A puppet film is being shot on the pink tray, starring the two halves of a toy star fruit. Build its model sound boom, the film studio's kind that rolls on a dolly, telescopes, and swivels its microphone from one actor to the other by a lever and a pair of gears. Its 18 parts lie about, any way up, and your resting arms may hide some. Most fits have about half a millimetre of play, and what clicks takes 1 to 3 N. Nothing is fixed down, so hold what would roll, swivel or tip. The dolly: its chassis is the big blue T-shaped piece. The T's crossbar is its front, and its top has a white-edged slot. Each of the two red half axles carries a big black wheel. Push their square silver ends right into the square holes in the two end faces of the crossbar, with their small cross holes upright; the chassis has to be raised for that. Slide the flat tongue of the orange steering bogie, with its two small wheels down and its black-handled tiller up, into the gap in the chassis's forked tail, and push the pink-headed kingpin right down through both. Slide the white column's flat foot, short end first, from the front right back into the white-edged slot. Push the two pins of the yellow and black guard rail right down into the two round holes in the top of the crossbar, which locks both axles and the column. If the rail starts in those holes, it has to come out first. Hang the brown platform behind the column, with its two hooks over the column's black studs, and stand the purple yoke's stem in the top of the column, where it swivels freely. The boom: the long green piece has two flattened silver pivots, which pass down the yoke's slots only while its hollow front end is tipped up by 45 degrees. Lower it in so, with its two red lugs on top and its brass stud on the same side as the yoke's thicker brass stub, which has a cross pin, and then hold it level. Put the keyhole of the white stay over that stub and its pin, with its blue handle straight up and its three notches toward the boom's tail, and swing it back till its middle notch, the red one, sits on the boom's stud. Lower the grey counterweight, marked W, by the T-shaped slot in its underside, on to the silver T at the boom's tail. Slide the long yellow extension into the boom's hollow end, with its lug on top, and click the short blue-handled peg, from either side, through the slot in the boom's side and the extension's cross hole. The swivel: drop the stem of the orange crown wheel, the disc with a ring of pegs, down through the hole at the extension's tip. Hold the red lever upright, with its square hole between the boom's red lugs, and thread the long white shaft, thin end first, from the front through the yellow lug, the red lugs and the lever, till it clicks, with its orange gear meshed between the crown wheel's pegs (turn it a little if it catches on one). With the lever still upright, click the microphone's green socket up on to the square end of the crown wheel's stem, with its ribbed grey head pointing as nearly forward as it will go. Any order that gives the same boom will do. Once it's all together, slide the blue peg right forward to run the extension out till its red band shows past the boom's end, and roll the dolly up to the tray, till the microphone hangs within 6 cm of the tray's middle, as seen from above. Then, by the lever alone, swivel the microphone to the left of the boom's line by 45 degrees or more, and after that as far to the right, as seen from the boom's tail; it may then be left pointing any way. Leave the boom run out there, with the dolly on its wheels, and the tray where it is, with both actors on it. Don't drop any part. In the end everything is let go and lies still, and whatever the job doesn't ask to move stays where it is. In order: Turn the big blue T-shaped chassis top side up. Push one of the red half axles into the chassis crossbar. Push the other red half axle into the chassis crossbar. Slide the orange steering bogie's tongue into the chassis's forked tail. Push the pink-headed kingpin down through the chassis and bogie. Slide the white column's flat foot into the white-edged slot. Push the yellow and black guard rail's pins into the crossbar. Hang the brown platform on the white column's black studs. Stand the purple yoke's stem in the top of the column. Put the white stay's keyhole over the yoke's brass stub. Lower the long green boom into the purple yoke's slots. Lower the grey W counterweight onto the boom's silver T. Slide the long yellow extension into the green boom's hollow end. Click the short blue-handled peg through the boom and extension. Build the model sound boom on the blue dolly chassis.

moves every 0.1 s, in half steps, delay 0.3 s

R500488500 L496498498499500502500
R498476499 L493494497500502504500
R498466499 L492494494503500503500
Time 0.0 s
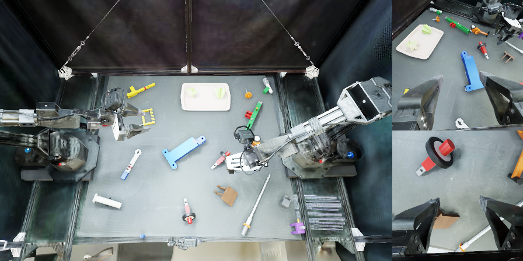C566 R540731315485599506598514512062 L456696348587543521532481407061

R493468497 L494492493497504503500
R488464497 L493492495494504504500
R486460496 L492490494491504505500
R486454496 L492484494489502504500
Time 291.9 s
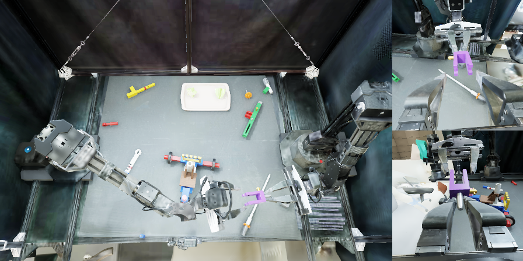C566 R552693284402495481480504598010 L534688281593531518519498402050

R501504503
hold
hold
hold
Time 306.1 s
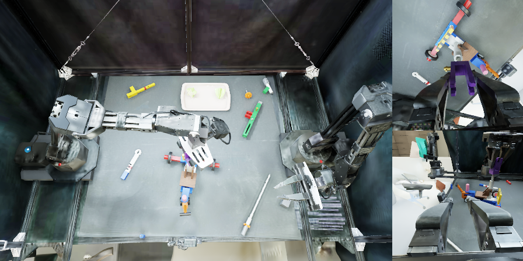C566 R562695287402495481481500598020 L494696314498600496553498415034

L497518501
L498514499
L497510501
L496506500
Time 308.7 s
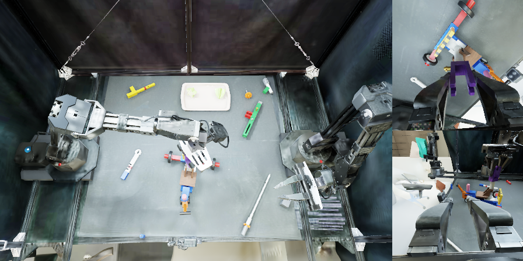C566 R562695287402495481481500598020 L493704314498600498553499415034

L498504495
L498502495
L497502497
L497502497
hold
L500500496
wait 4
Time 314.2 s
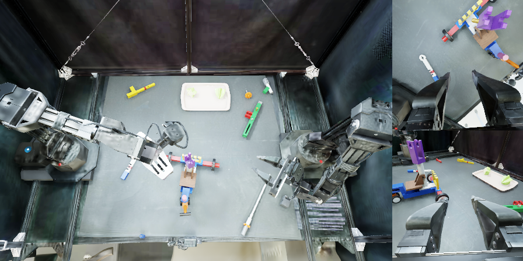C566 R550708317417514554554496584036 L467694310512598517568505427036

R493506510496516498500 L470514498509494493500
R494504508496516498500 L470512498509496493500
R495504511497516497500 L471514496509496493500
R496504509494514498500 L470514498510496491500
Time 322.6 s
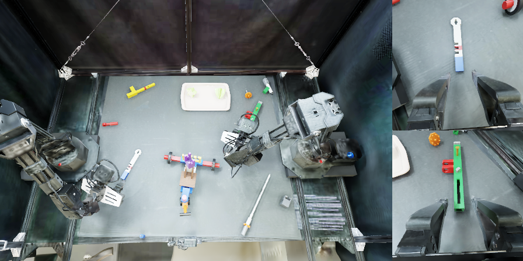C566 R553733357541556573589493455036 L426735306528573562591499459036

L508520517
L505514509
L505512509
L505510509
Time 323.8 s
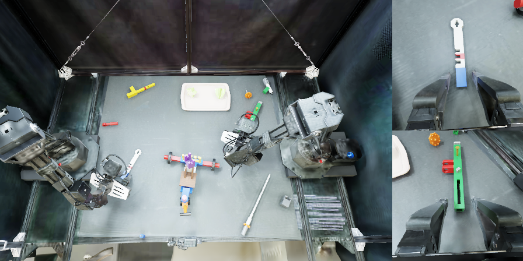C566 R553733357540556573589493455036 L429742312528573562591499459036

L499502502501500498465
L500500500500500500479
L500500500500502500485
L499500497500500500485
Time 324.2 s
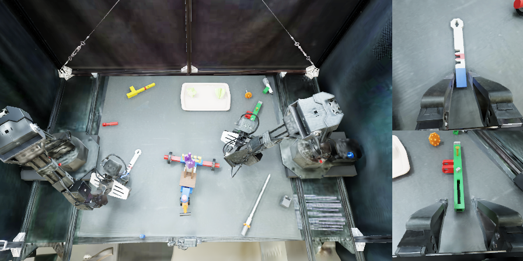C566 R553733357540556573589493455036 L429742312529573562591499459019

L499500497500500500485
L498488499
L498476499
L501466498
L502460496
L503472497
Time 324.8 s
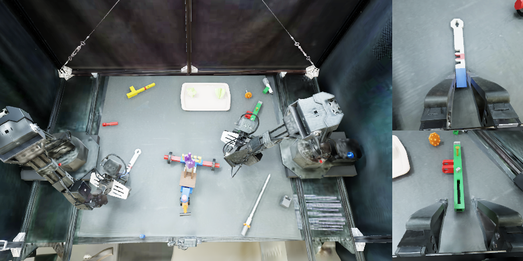C566 R553733357540556573589493455036 L429742313528573563592499460017

L504484495
L506490492
L506494492
L505494493
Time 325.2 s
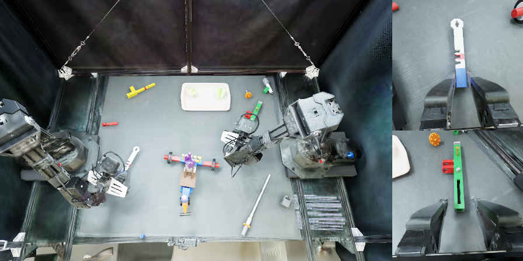C566 R553733357540556573589493455036 L429738313528572564592500460017

L505494493
L504496495
L503498497
hold
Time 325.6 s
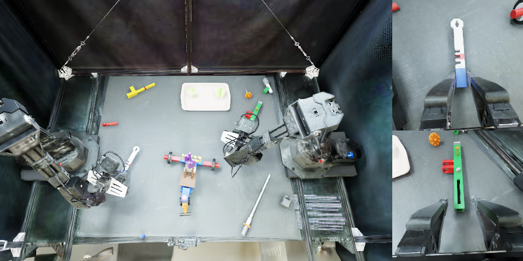C566 R553733357540556573589493455036 L429737313528572563592500460017

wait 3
R503504508
R507510514
R509514519
R509514519
R511514516
R509514515
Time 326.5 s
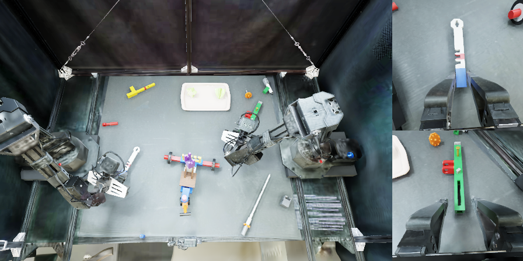C566 R554733359540556573589493456036 L429737313528572563592499460017

R511514516
R510512513
R509512510
R508512508
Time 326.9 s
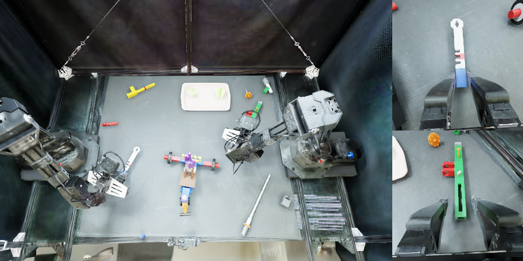C566 R555735361540556572589494456036 L429737313528573563592499460017

R508510508
R507510509
R507510509
R509512510
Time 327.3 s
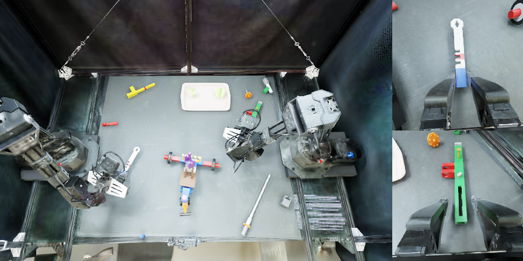C566 R556736363540556573589494456036 L429737313528573563592499460017

R509512510
R509512510
R509512508
R508512508
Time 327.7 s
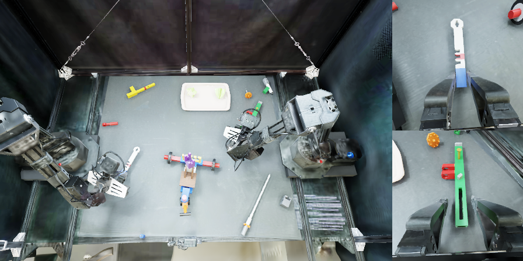C566 R556737364540556573589494456036 L429737313528573563592499460017

R508512508
R508510508
R508508506
R505506504
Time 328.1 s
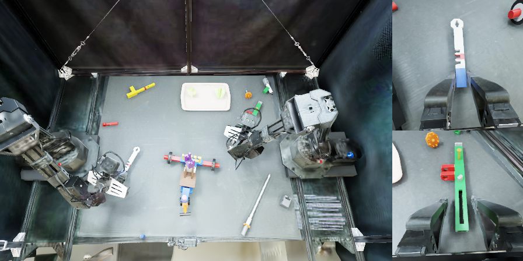C566 R557738365540556573590494456036 L429737313528573563592499460017

R506506502
R504506502
R504506502
R504504500
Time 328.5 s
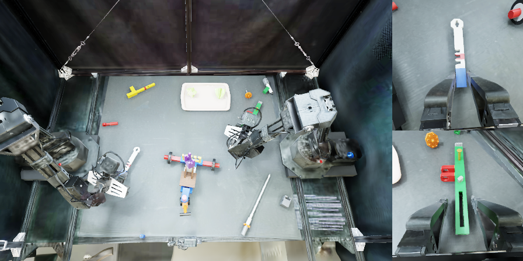C566 R557739366540556573589494456036 L429737313528573563592499460017

hold
hold
hold
R500500500500500500465
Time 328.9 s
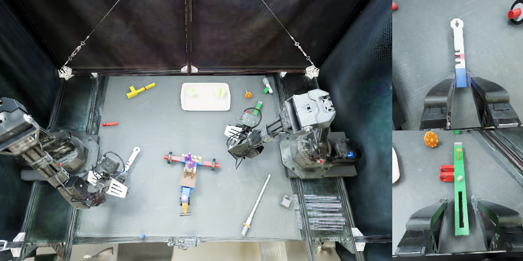C566 R558739366540556573589493456036 L429737313528573563592499460017

R500500500500500500465
R500500500500500500478
R500500500500500500483
R500500500500500500483
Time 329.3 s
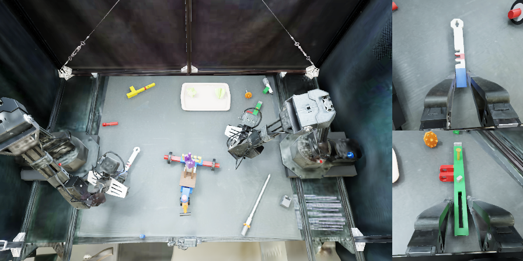C566 R558739366540556573589493455020 L429737313528573563592499460017

R499500502500500500483
R500488500
R500476500
R500466500
R498460499
R498472499
R498482499
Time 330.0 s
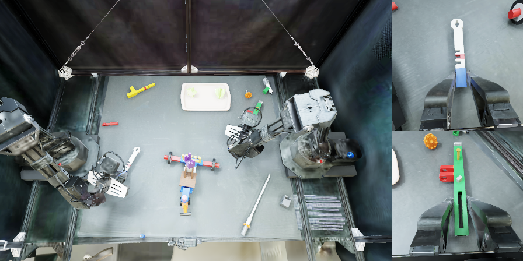C566 R558738367541555573589493455018 L429737313528573563592499460017

R498492499
R498492499
R498494499
R498494499
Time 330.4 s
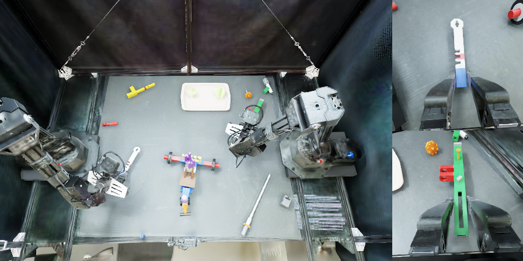C566 R558734366541555573589493455018 L429737313528573563592499460017

R498494499
R498496499
hold
hold
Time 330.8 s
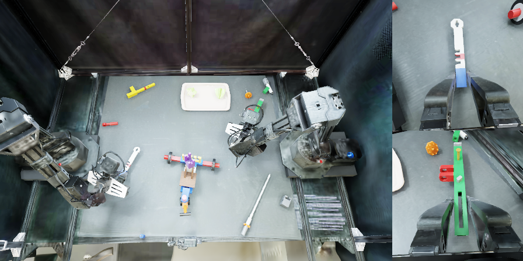C566 R558734366541556573589493455018 L429737313528573563592499460017

hold
R496488498 L503490499
R493478497 L504482500
R488470493 L506476496
R483470493 L506474496
R478470490497500507490 L510474498497498497490
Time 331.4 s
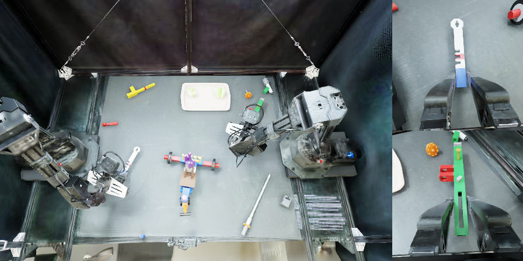C566 R558732366541555572589492455018 L429736313529572563591499459017

R473472486493500512490 L517474496493498495490
R471472485490502513490 L518474499492496494490
R470472485489502515490 L520474500492496492490
R469474487489502515490 L520472498492496492490
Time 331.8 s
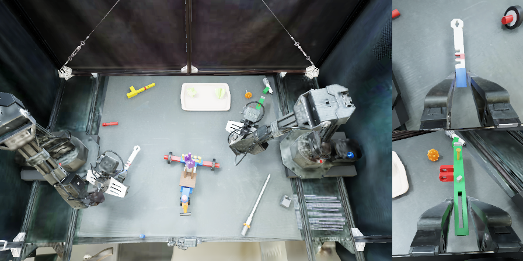C566 R558728366542556572589492455018 L430732312529572563591499459017

R472478488490500513490 L519478497494498493490
R472478488490500513490 L520476498492498492490
R472476490489500515490 L522474499491496492490
R470474489489500515490 L525470498490496489490
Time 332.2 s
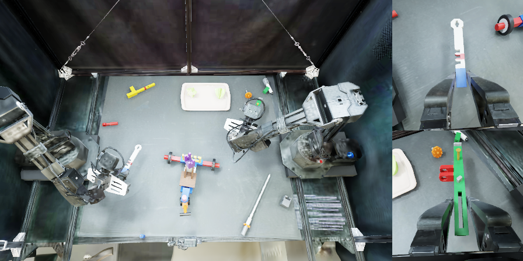C566 R554723363538563568589495455018 L433728312531574560592493461017

R468472488489500515490 L525470498490496489490
R468474488489500515490 L526470496490498489490
R469472491489500515490 L525472498490496489490
R469472491489500515490 L528472497490496489490
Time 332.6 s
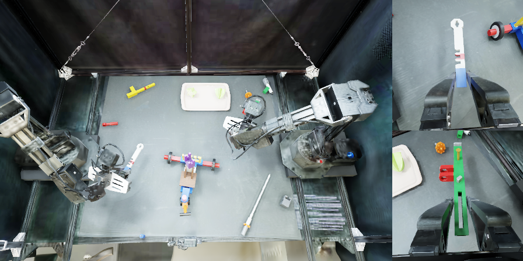C566 R552720361534569564589498455018 L435724312534575557592487462017

R467472490489498515490 L528470497488496488490
R468472488489498515490 L528470497488498488490
R465470489489498515490 L527470494490498489490
R465470489489498515490 L527472494490498489490
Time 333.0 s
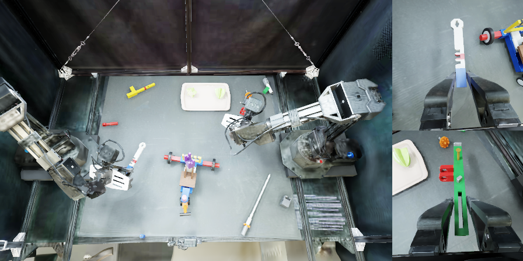C566 R548715359528576559590501456018 L439720312537576553592479466017

R464472489489498515490 L527470494490498489490
R471476492493498512490 L523476497491498492490
R469476491493498512490 L522478499491498492490
R469474491491496511490 L523476497491498490490
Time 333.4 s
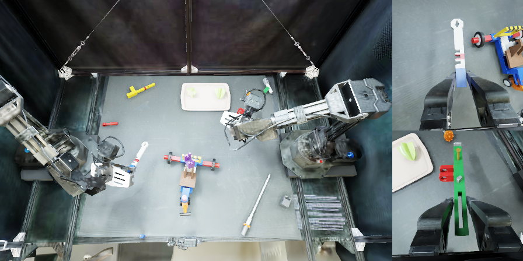C566 R544711357523581554590504457018 L442715311541577549591471469017

R465470489490496513490 L527472494490498489490
R465468489490496513490 L527470494490498489490
R464468489490496513490 L528470497490496489490
R465468489490496513490 L528470497490496489490
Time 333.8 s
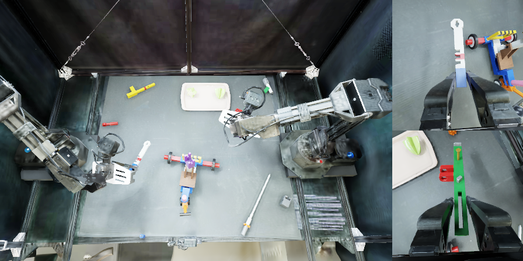C566 R542708355519584551591505458018 L445712311544577546590466471017

R467470490492496514490 L526472496490498489490
R469470491490496513490 L528470495490498487490
R468472493489494510490 L528468495488496486490
R468472493487494510490 L530466496488496486490
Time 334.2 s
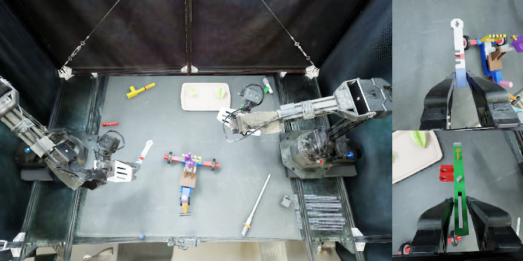C566 R538704353513588545591507460018 L448708310547577543588460476017

R468472493487494510490 L530466496488496488490
R468472493488496512490 L529464497488496486490
R471472492488496512490 L529466497488496486490
R472476494487494510490 L530466496488498486490
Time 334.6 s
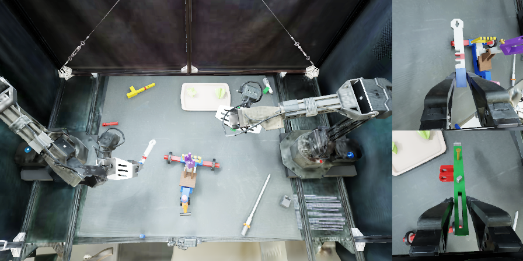C566 R535701351509591540592508463018 L451704310551576540586454479017

R476480496486494507490 L529466497488496488490
R477482499486494507490 L532464496488496486490
R477482499486494507490 L530462496487496486490
R477482499486494507490 L530462496487496486490
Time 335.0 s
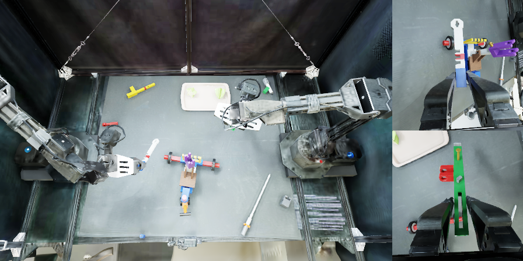C566 R533698349505594532594507465018 L455699309555575536583447484017

R479484498486494507490 L530464496488498486490
R478484499486494507490 L529466497488498486490
R478482499488494508490 L529464497488496486490
R478482499487494510490 L530462496488496486490
